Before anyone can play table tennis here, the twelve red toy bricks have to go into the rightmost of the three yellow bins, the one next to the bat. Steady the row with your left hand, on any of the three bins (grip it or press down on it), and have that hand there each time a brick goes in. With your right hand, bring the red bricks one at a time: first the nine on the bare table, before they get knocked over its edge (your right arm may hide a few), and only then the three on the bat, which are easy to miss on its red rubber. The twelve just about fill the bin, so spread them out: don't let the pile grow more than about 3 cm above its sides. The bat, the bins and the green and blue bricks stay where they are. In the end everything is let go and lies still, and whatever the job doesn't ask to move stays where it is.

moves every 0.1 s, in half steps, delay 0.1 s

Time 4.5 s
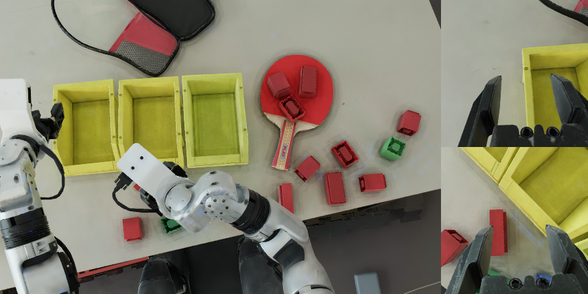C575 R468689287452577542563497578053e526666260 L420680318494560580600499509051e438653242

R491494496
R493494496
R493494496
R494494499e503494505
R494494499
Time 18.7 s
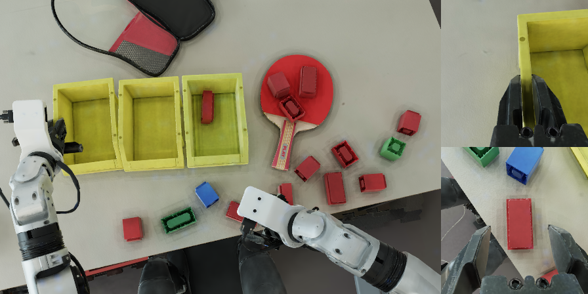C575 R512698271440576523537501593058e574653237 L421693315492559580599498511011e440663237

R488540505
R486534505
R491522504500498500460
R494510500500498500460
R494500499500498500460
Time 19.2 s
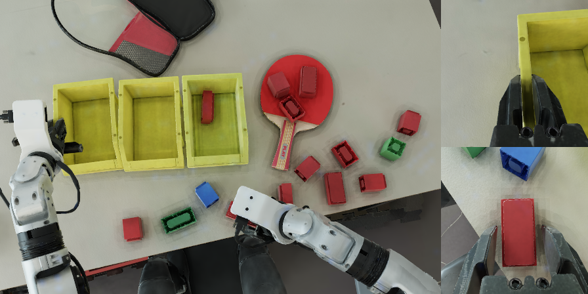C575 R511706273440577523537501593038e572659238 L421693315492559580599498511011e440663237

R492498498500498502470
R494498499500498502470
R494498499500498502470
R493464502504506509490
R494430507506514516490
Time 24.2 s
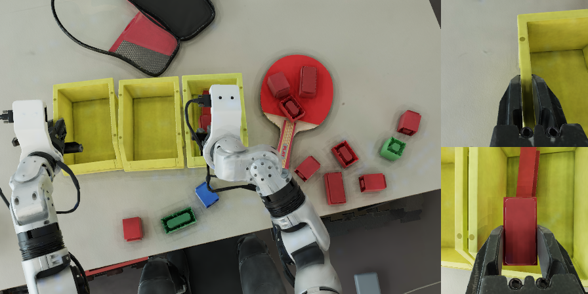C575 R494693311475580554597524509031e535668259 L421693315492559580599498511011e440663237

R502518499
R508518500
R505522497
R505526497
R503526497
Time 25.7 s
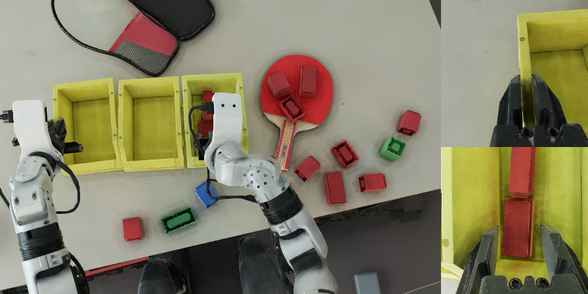C575 R494701311474580554596527507041e535671256 L421693315492559580599498511011e440663237

hold
hold
R504460501506494501500
R508420502512488503500
R506404501523478508500
R502414500528474511500
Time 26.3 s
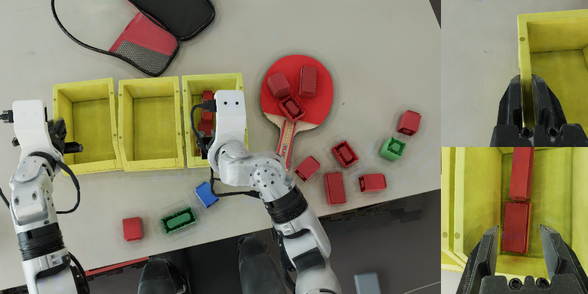C575 R496694311472577557596526512041e537670256 L421693315492559580599498511011e440663237

R504428499530472512511
R507436496530470512511
R524444486531472508506
R541450477534474505500
R558466467529482499500
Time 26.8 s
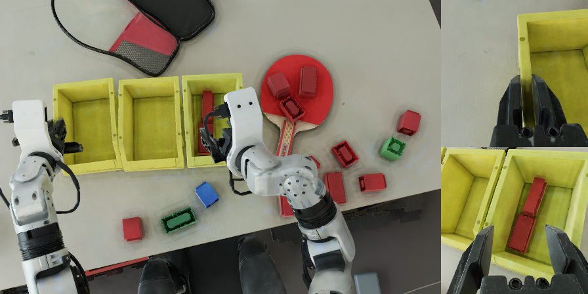C575 R499680309454561564589527537051e546669255 L421693315492559580599498511011e440663237

R565478463524490496500
R558486465518496494500
R557492463510504492500
R560500458504510491500
R559506453501514490500
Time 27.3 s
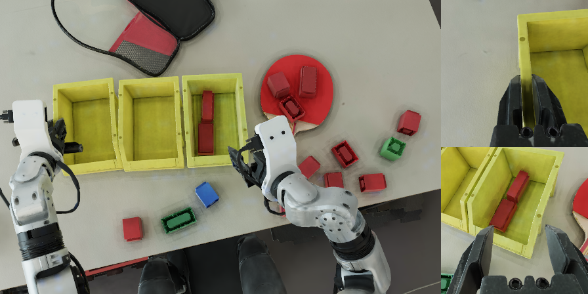C575 R511678301454555569588518545051e559670244 L421693315492559580599498511011e440663237

R557508448495518488500e527504451
R556510444491522487500
R546510450488520489500
R540514450486522488500
R538516448485526488500
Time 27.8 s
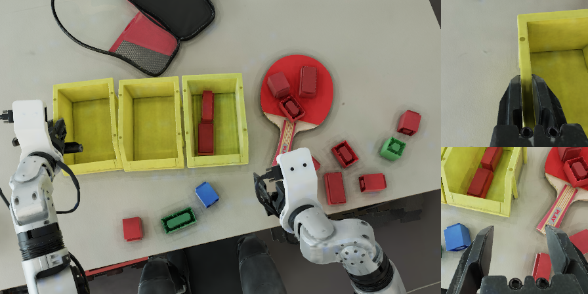C575 R523681289469563571594511531051e566669234 L421693315492559580599498511011e440663237

R538524442480528489500
R527522449481526493500
R515516467487520501500
R512520476490516499500
R513524481493514496500
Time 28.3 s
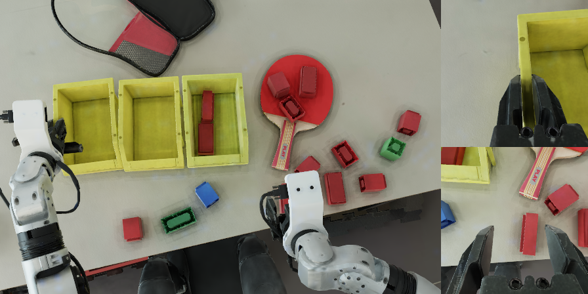C575 R529685279485572568598505517051e576653231 L421693315492559580599498511011e440663237

R517524484494512492500
R518520486496510493500
R518518488498510493500
R515516489498508493500
R515514491498508493500e502492500
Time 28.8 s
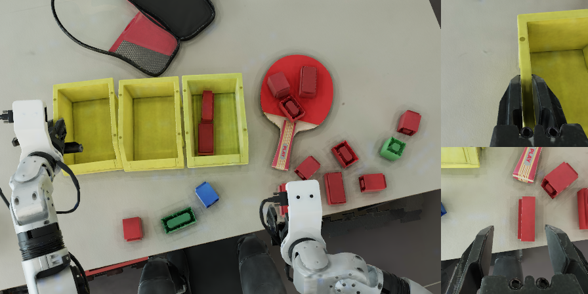C575 R530689275491576565600504509051e576656229 L421693315492559580599498511011e440663237

R515516491496508493500e504488501
R514514493498508493500
R509508496
R508504500
R506502500
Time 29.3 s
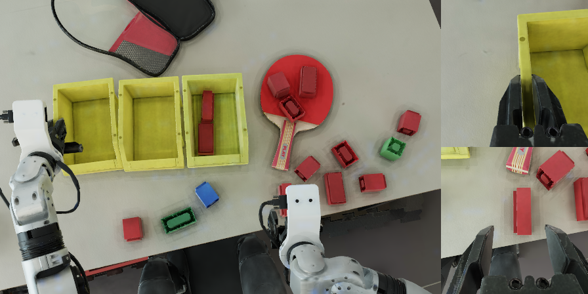C575 R532692274496577564600501505051e576656229 L421693315492559580599498511011e440663237

R508502502
R508500502
R506500501
R506500501
hold
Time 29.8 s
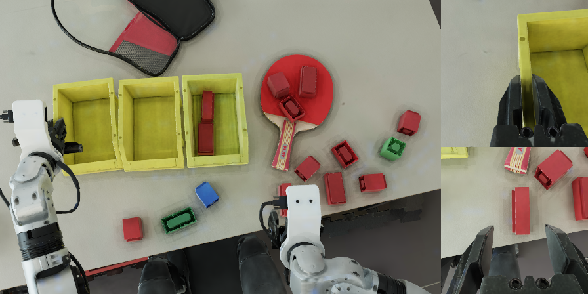C575 R532692274497577564600500505051e576656229 L421693315492559580599498511011e440663237

hold
hold
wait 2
R500516515504500501500
R499534527508500502500
R500544533510498501500
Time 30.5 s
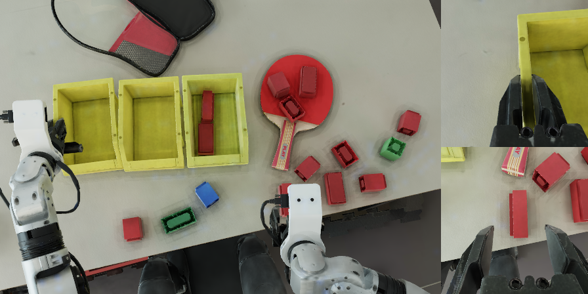C575 R533693275497576565600500504051e576657229 L421693315492559580599498511011e440663237

R500544531509498498500
R501536527509498498500
R498532522509498498500
R497526520506498500500
R495522519506498500500
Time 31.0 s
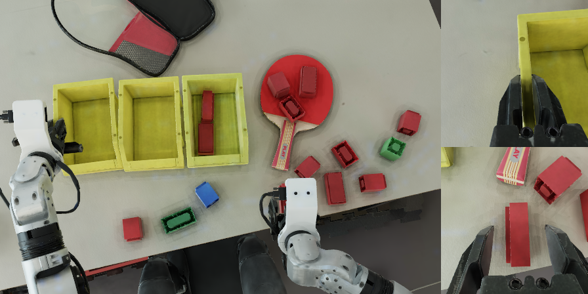C575 R533701281498571570600499503051e573662227 L421693315492559580599498511011e440663237

R497512514504498501460
R495506505502498500460
R493500502501498502462
R494500500501498502479
R494500500500498502478
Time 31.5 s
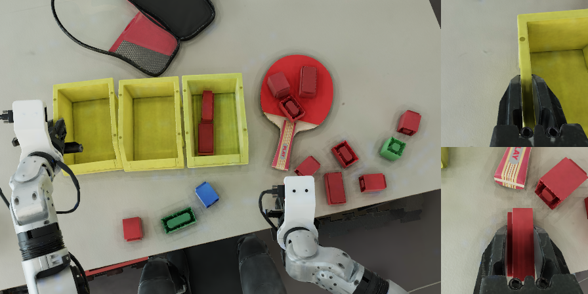C575 R533704283498570572600499504023e572664227 L421693315492559580599498511011e440663237

R494500499500500502478
R493458502510498502490
R494416507518496501490
R486392531527488501490
R478396554527484501490
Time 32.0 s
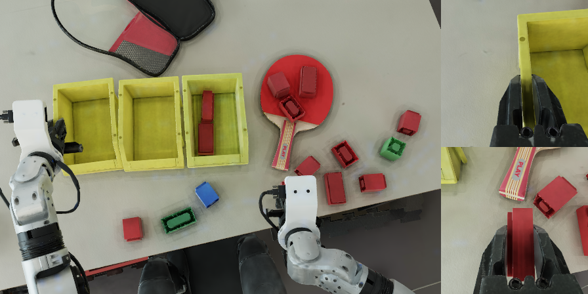C575 R532695285496565576600499506023e573662229 L421693315492559580599498511011e440663237

R472424569523480498490
R474450570516478496490
R479472565510480494490
R474480561502486490490
R464482561499490489490
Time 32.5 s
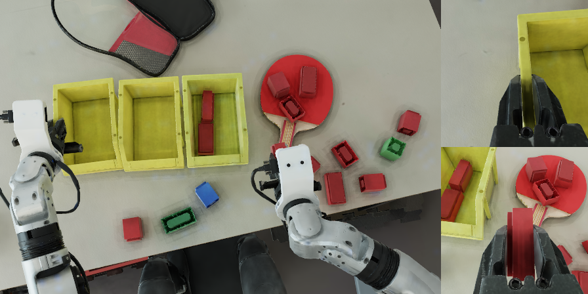C575 R526680299485552584598495521023e571657240 L421693315492559580599498511011e440663237

R459486554496494491490
R455494540488504489490
R446494534483514487490
R446496525480516489490
R452506519479520486490
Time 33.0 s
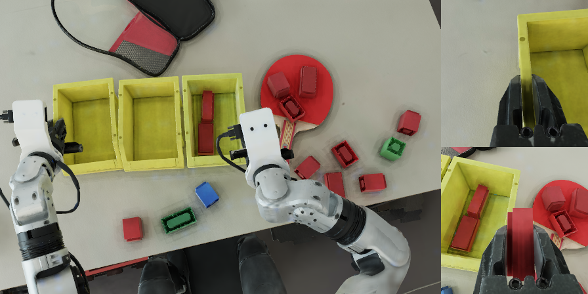C575 R513676310487556582597490522023e559657255 L421693315492559580599498511011e440663237

R455508515479522486490
R453504513482520489490
R475516510488516491490
R486524507491512494490e460514504
R490520508497508495490e469516498
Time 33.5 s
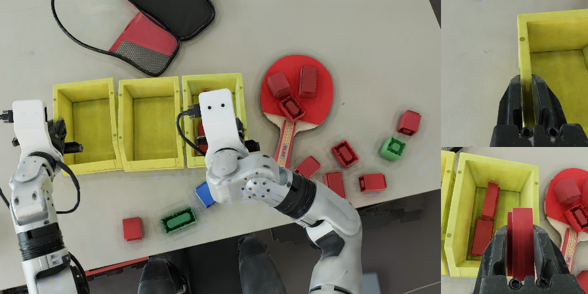C575 R504678312501566575598484513023e543657264 L421693315492559580599498511011e440663237

R489512510500506498490
R497506512503506497490
R494506509
R492506506500502498490
R490506506500504500490
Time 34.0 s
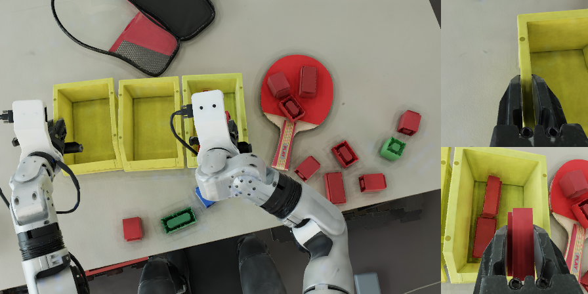C575 R502683313506568573598481509023e539660264 L421693315492559580599498511011e440663237

R488506505
R490498506
R494492507e488504499
R496490507e490502499
R497490505
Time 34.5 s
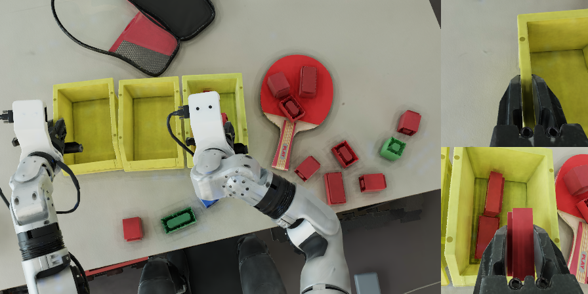C575 R500686312507569572598481508023e537661263 L421693315492559580599498511011e440663237

R500488506
R499490506
R497490503
R497492503
R497494503
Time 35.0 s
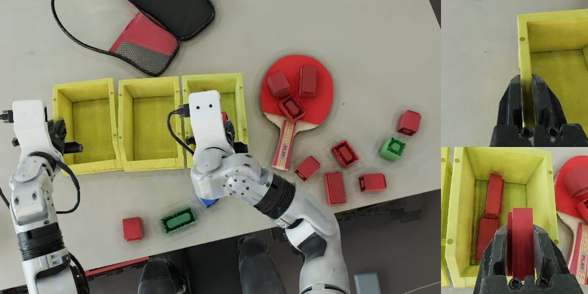C575 R501685313507569572598481508023e536661263 L421693315492559580599498511011e440663237

R498496501
hold
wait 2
R504524501500500494490
R508542502498502491490
R510554502499502489490
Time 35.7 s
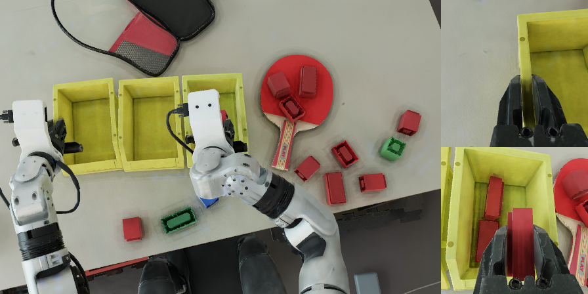C575 R500686314508568573598480507023e536661263 L421693315492559580599498511011e440663237

R508540500500502492490
R506534500
R504532499
R504532499
R503526497499500498490
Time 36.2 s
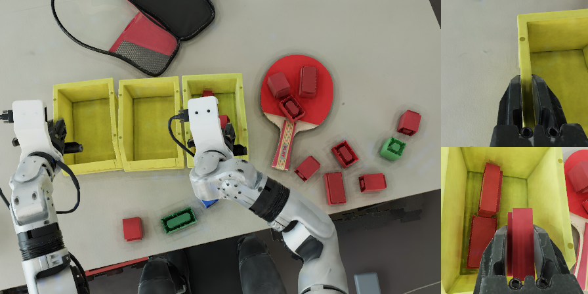C575 R501693314511567573597476507023e536663262 L421693315492559580599498511011e440663237

R503524497
R501526496
R503526497
R501526496
R503520497
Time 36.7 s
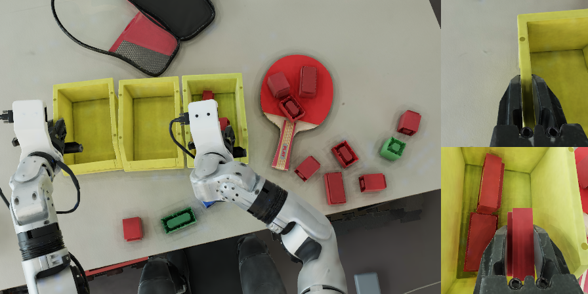C575 R502697314512567573597476507023e535665261 L421693315492559580599498511011e440663237

R501514496499500498514
R503510497499500498510
R503508497498500500508
R503506497
R503506497
